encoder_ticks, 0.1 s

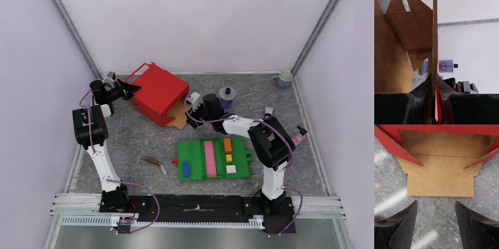R joints 33 111 65 15 -18 -11, 399 20 79, 49 71 -50, 82 -57 -1, 55. L joints 16 130 79 43 64 -75, 533 281 143, 66 -74 -7, -6 -14 99, 2. Camera -153 -5 970, 50 4 -87, 2 -100 -4
2426,3316,2783,2220,1841,1926,55,2229,3524,2946,2539,2774,1191,2

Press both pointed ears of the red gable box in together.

2426,3316,2783,2220,1841,1926,55,2237,3550,2967,2579,2788,1163,0
